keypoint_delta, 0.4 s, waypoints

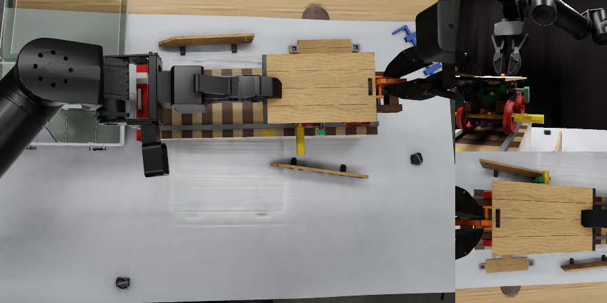R 288 524 136, -25 97 -1, -3 1 100, 14. L 117 557 127, 99 -12 1, 12 99 1, 4. Camera 699, 9 99 7, 100 -9 0

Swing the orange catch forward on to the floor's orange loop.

R506475501500500495500500504 L500500500500495500501504500
